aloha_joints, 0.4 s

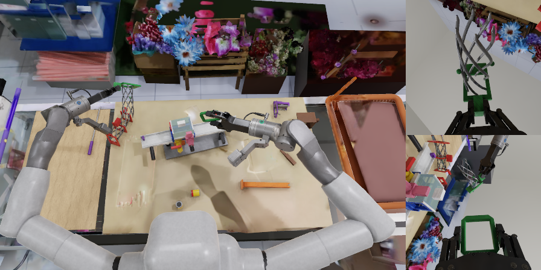R joints 109 71 -99 -108 10 -28 21, 456 -79 313, 40 87 -27, 9 25 96, 53. L joints -98 63 94 -70 50 -42 6, 638 281 240, 69 -59 -41, 24 72 -65, 14. Camera 41 -40 1125, 40 -1 -92, -3 -100 -1
[-1.712, 1.092, 1.649, -1.226, 0.872, -0.728, 0.105, 0.19, 1.901, 1.245, -1.731, -1.882, 0.175, -0.485, 0.363, 0.73]

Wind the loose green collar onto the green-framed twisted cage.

[-1.656, 1.038, 1.596, -1.244, 0.790, -0.695, 0.081, 0.00, 1.901, 1.245, -1.731, -1.882, 0.175, -0.485, 0.363, 0.17]
